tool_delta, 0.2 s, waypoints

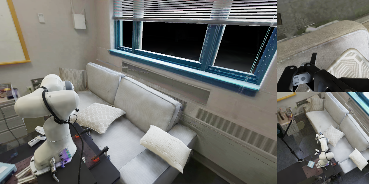R -709 981 1167, -8 98 15, -40 -17 90, 86. Camera 1058, 2 44 90, 100 -5 0

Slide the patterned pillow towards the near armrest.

R480442500504499493501
